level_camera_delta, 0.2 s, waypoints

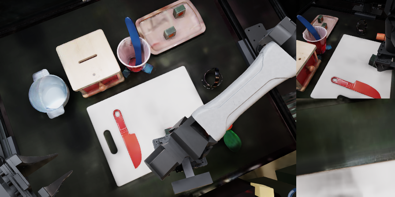R 76 692 -5, 5 96 -28, -97 -2 -26, 71. L -184 489 -50, 63 49 60, 69 -1 -72, 45. Camera 735, 0 98 19, 100 0 0

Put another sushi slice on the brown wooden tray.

R503512505502503499499 L500500500500500500499
